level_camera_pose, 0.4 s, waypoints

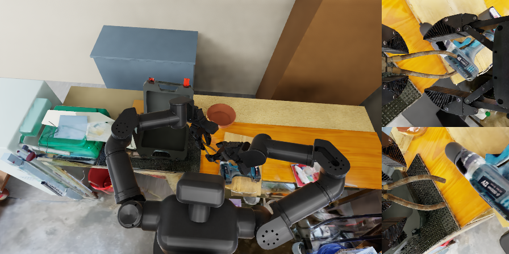R 140 1068 501, -42 81 40, -69 0 -73, 78. L 102 1070 537, 29 91 -29, -69 -1 -72, 35. Camera 1239, 2 85 52, 100 -2 0
R535767375458581540431500427078 L526768384529591471431499428035

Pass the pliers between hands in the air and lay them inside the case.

R536764374457581540432500427077 L526767384529591472431500428000
